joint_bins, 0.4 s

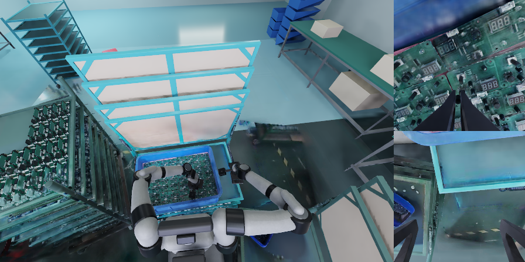R joints -74 91 -82 -130 0 29 -61, 314 -298 212, 3 -2 -100, 100 0 3, 89. L joints -68 14 -93 -85 -35 -35 -56, 304 -43 58, -13 1 -99, 29 96 -3, 5. Camera -76 -41 1218, 61 -3 -79, -8 -100 -2

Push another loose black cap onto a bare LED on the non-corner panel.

128 128 128 128 128 128 128 253 123 160 118 101 136 154 132 3
